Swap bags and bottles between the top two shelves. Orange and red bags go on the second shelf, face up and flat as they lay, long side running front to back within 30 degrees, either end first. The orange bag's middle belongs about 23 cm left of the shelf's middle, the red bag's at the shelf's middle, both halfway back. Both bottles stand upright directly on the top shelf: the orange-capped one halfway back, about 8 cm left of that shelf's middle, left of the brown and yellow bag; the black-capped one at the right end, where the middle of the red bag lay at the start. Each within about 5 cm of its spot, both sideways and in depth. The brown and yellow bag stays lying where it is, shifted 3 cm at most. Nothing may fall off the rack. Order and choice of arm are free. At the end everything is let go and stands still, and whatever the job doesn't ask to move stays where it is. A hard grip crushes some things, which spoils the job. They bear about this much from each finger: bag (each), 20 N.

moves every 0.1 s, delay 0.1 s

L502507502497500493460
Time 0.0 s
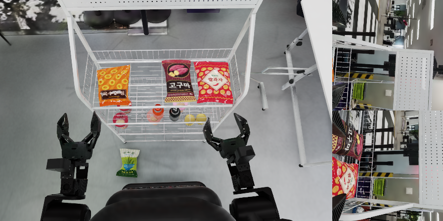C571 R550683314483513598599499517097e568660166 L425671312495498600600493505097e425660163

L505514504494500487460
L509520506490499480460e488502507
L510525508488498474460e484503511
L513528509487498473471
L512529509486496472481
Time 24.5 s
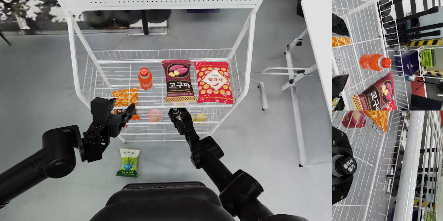C571 R512766345469550581593500536037e555672239 L460689326521559578597500475065e378640227

R498485500
R497486501
R493491502
R496497501
R497498500
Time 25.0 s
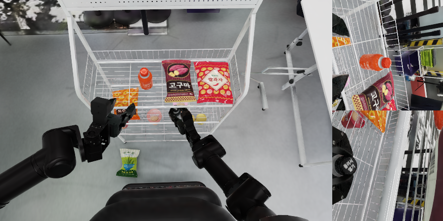C571 R512763345469550581593500536037e560673235 L460689326521559578597500475065e378640227

R497498500
R497498501
R499499501
hold
R498498501
R498498501
R499499501
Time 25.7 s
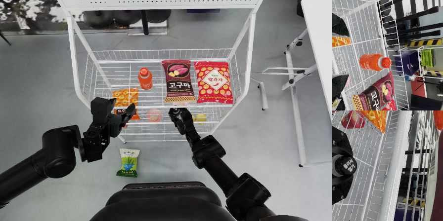C571 R512763345468550581593500536037e560673235 L460689326521559578597500475065e378640227

hold
hold
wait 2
R515500500500504500490
R531500500500507500490
R553501499499511499490
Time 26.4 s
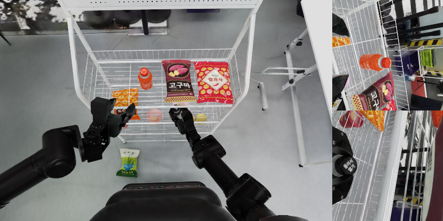C571 R516762345472549582595501532037e562673234 L460689326521559578597500475065e378640227

R564502499499513499490
R563500500500513500490
R557500499500512500490
R541502499500509500490
R527505499500505500490
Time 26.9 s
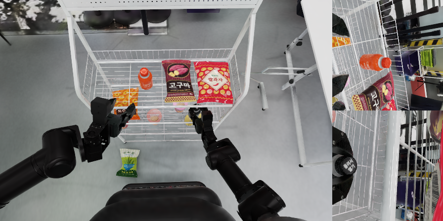C571 R544763347490550586599501512037e569673231 L460689326521559578597500475065e378640227

R516510498e500498509
R512513499e496497514
R506509500500500498530
R503506499500500499530
R499502499500500500527
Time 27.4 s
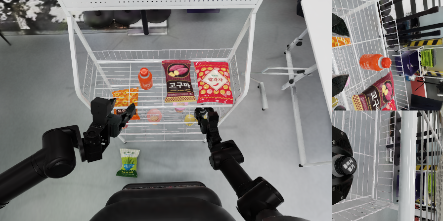C571 R549766347491549587600501510053e568673233 L460689326521559578597500475065e378640227

R501504496498500499512
R501504496
R502504496
R502504496
R501503497
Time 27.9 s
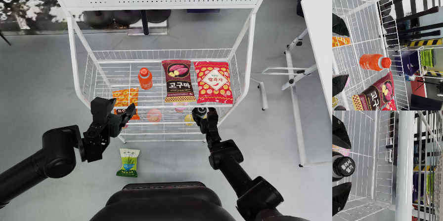C571 R549766347491550586600500510065e568673234 L460689326521559578597500475065e378640227

R501502499
hold
hold
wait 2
R500495488
R501490476
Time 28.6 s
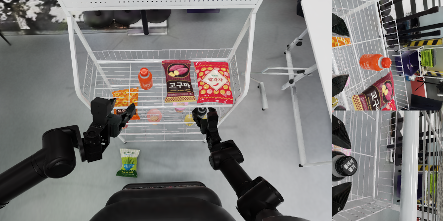C571 R550766346492550586600500510065e571672230 L460689326521559578597500475065e378640227

R500487463500500501500
R497483459
R498479460500504508476
R499475464499509514476
R500472476499514520480
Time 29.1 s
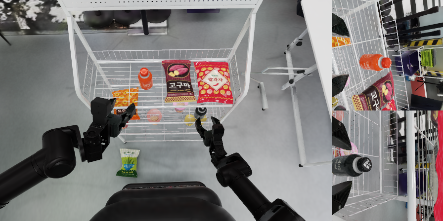C571 R552758327493551586600510502048e583671212 L460689326521559578597500475065e378640227

R500472485498516524492
R501471490499518525500
R503472490499519525500
R502472490499519526500
R503471492499519525500
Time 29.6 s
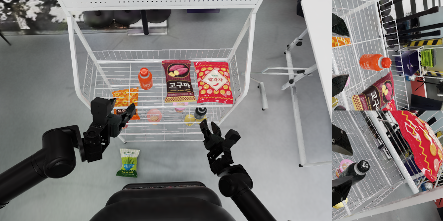C571 R552745320497554584581551471041e585669197 L460689326521559578597500475065e378640227

R504469496500519525500e485499475
R504468498501518525500e483499478
R507466502501518525500
R508464506500518526500
R508463508501518525500
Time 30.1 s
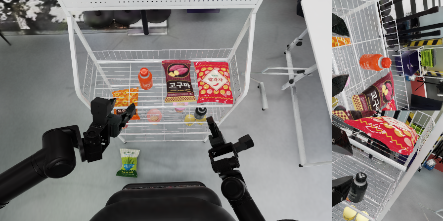C571 R554730320498556583537578449041e580668188 L460689326521559578597500475065e378640227

R509464508501517523500
R507472506501514519500e497501499
R507476505501511515500e503500502
R502488503500505507500
R501494502
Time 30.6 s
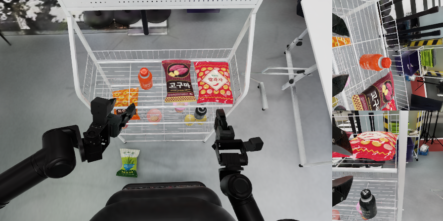C571 R556718322499556583502583444041e576669186 L460689326521559578597500475065e378640227

R501499500
R501499500
hold
R501504513502501500500
R500508526504501500500
R499511532505500500500
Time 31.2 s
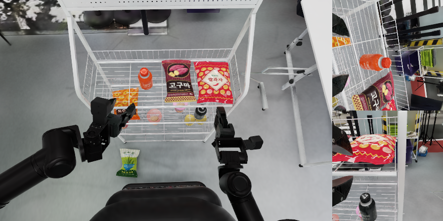C571 R556719327500553585500585447041e576670190 L460689326521559578597500475065e378640227

R499512532504500500500e506507531
R500509528e510504530
R501504525
R501500522502499500500
R502499520503500500500
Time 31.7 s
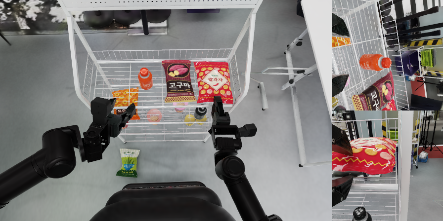C571 R555721341499549587500587451041e576673202 L460689326521559578597500475065e378640227

R502493512512500499500
R501487505520500499500e503499495
R500490497522500499494e503498493
R501487498524500498494
R501490499521500499488
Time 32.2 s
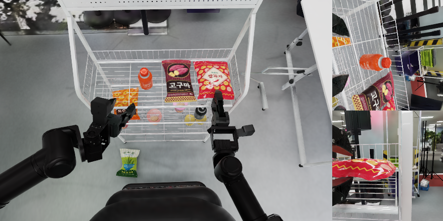C571 R556713345500520598500598480039e576673203 L460689326521559578597500475065e378640227

R500494499518500500488
R501497500510500500488
R501503500501500500488e503500504
R501500500500500500488
R500498501500500499488
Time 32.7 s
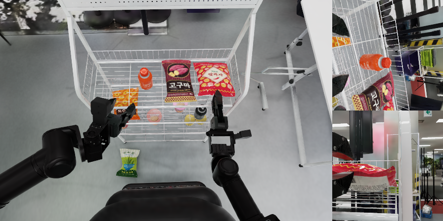C571 R556711345499500600500600500022e574674205 L460689326521559578597500475065e378640227

R500499501500500500489
R501498501500500500491
R501499500501500500493
hold
hold
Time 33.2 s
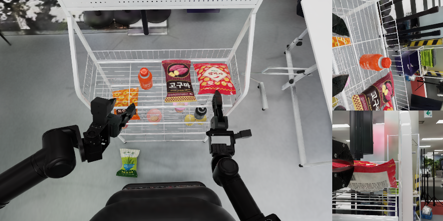C571 R556711345499499600500600501004e574674204 L460689326521559578597500475065e378640227

hold
hold
R500489498
R499476496
R498459494502500500500
R498450493504500500500
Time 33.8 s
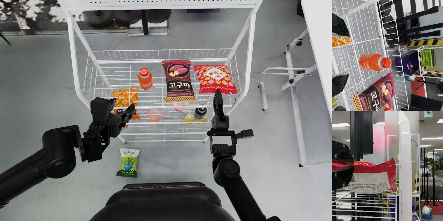C571 R555705344499500600500600500003e576673202 L460689326521559578597500475065e378640227

R498446492504500500500
R498447492503500500500
R498454493503500500500e512494491
R498462494503500500500
R497480496
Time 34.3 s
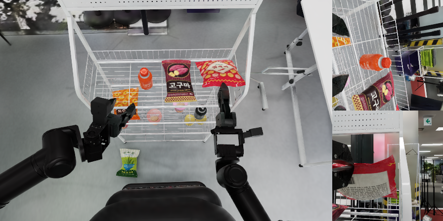C571 R555682341499496600500600504003e581671196 L460689326521559578597500475065e378640227

R498492498
hold
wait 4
R497500485
R494500471499500500500
R490501453497499501500
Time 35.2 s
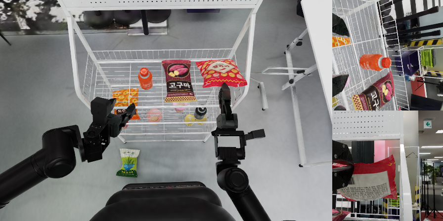C571 R554679334499495600500600505003e582667189 L460689326521559578597500475065e378640227

R489499442497499501500
R487499435497499500500
R486500434497499500500
R485505434496498501500
R485510434495497501500
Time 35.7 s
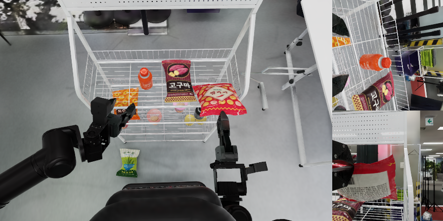C571 R549678306498499600501600501003e585656170 L460689326521559578597500475065e378640227

R482526443495496500500e497465466
R479541452494494500500e494477478
R479558470493493500500
R480565484494492500500
R481567494495492499500
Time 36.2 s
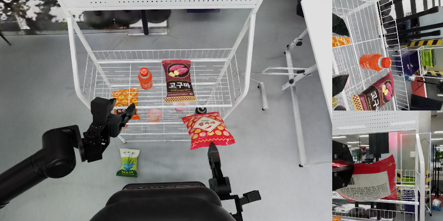C571 R540699283486508599501600492003e585646160 L460689326521559578597500475065e378640227

R482568498495492499500
R481567502495492499500
R481566505495491499500
R479560519496492499500
R479555532498494499500e480536542
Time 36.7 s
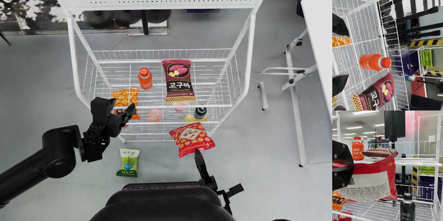C571 R531728283473516595504599485003e581658171 L460689326521559578597500475065e378640227

R479539549500496500500
R481528558501497500500
R482517565502498501500
R482515565501498501500
R485520557496498499500
